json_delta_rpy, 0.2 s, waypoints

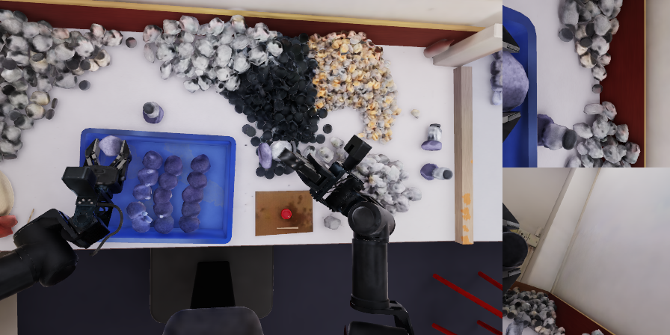R 343 -151 219, 48 82 29, 42 8 -90, 39. L 360 255 75, 87 -4 -50, -4 -100 1, 59. Camera 322 -5 854, -2 -12 -99, 0 -99 12

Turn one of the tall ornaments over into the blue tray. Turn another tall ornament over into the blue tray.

{"right": {"position": {"x": 0.3, "y": -0.3, "z": 0.1}, "rotation": {"roll": 0.1, "pitch": 0.0, "yaw": 0.1}, "grip": 0.27}, "left": {"position": {"x": -1.4, "y": -0.7, "z": -7.5}, "rotation": {"roll": -0.1, "pitch": 0.1, "yaw": -0.1}, "grip": 0.45}}
